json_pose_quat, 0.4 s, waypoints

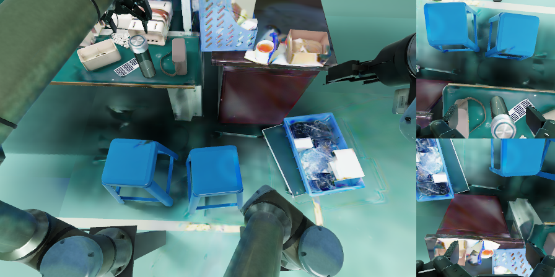R 371 -359 422, 46 2 -89, 0 100 2, 88. L 617 182 367, 9 0 -100, -1 100 0, 87. Camera 75 -22 793, 39 -3 -92, -4 -100 1
{"right": {"position": [0.371, -0.359, 0.422], "rotation": [0.238, 0.002, 0.971, 0.010], "gripper": 0.088}, "left": {"position": [0.617, 0.182, 0.367], "rotation": [0.046, -0.003, 0.999, 0.000], "gripper": 0.087}}

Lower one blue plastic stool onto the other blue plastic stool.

{"left": {"position": [0.606, 0.187, 0.377], "rotation": [0.046, 0.000, 0.999, 0.001], "gripper": 0.088}}
